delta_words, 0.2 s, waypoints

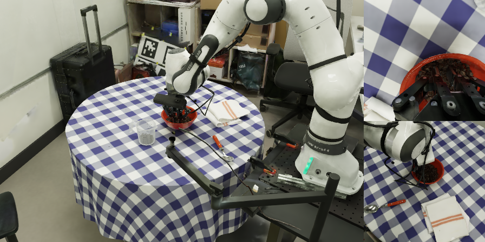R -23 826 1247, -1 100 0, -91 -1 41, 16. Camera 855, 0 55 84, 100 0 0

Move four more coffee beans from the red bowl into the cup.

R right 2 up 34 near 2 tipaway 0 close 16
